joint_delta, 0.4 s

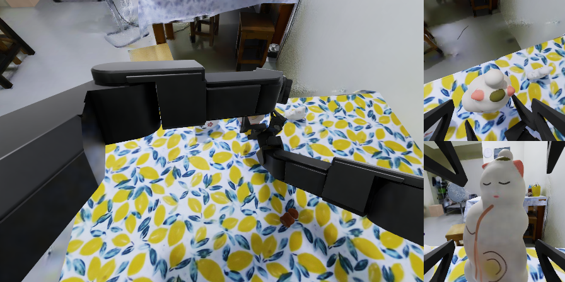R joints -32 22 78 -62 -70 -27 -51, 639 -132 108, 97 19 17, 20 -98 -6, 99. L joints 62 4 -90 69 81 58 -29, 653 -132 194, 63 -22 -75, -28 -96 5, 92. Torso joints 29. Base. Camera 217 26 622, 50 0 -86, 1 -100 0

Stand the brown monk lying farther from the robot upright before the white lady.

R522530501439495470519501 L505466497570498534493501 B500500500
